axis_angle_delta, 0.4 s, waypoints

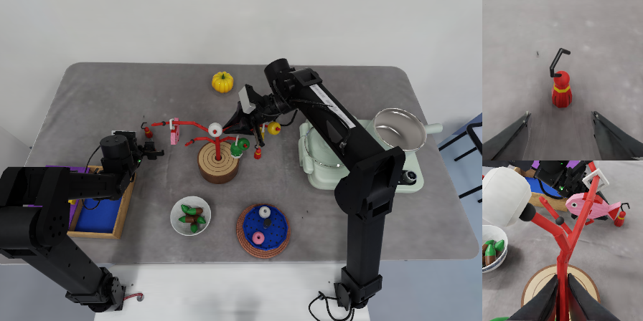R 389 13 203, -16 82 -55, 98 19 0, 8. L 448 291 43, 85 -3 -52, -3 -100 1, 46. Camera 0 6 770, 46 -4 -89, -1 -100 4

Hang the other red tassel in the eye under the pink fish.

right position: 0.2 -0.4 -1.6; rotation: -0.99 0.01 -0.14 3.5; gripper: 0.0
left position: 0.5 0.3 -0.3; rotation: 0.39 -0.57 0.73 1.0
